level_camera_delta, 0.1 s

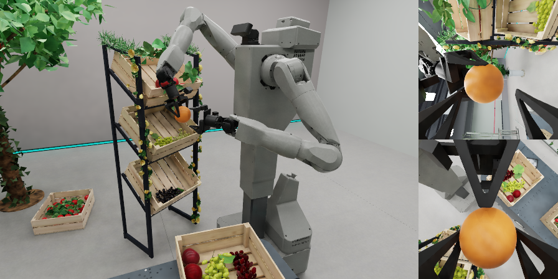R -136 312 1235, 42 89 -20, -44 0 -90, 80. L -88 328 1216, -88 -3 47, -2 100 2, 90. Camera 1466, 0 34 94, 100 0 0

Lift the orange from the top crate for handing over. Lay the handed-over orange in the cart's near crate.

R500500500500500500488 L474493511501499502501
